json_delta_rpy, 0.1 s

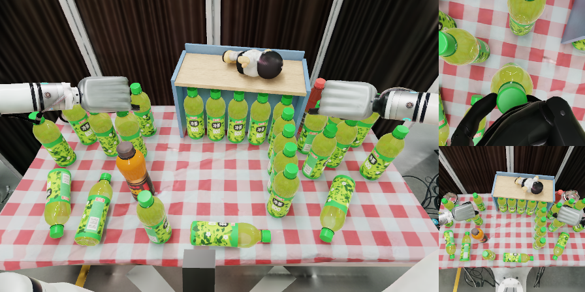R 490 -273 243, 22 -2 -98, 15 99 1, 54, tips -38 90 119, -53 133 134, -44 85 76, -55 85 59, -71 83 44. L 491 272 232, 22 5 -97, 21 -98 0, 30, tips 28 97 112, 49 122 134, 51 84 90, 60 82 69, 72 87 49. Camera -20 -15 704, 64 3 -76, 5 -100 0

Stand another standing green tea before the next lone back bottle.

{"right": {"position": {"x": -2.2, "y": -1.7, "z": -2.4}, "rotation": {"roll": 0.0, "pitch": -0.1, "yaw": 0.0}, "grip": 0.49}, "left": {"position": {"x": 1.1, "y": -6.0, "z": 1.6}, "rotation": {"roll": 0.1, "pitch": 0.0, "yaw": 0.5}, "grip": 0.00}}
